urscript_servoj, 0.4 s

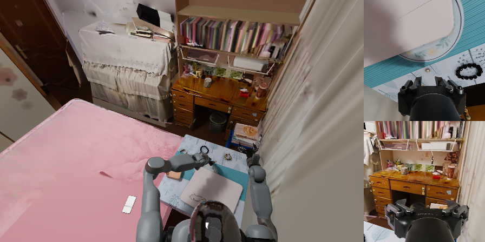R joints -59 64 34 103 28 -34 5, 654 -394 281, 97 -9 -24, -9 -100 0, 102. L joints -11 -77 82 -71 81 -25 14, 595 -147 75, 37 -46 -81, 77 64 -1, 36. Camera -46 66 1332, 66 4 -75, 2 -100 -3
servoj([-1.0376, 1.1100, 0.5960, 1.7892, 0.4835, -0.6018, 0.0958]) # right
rq_move(0) # right
servoj([-0.1842, -1.3405, 1.4356, -1.2460, 1.4111, -0.4390, 0.2465]) # left
rq_move(164) # left

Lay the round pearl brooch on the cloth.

servoj([-0.0872, -1.4977, 1.4688, -0.9622, 1.4658, -0.4007, 0.1265]) # left
rq_move(163) # left
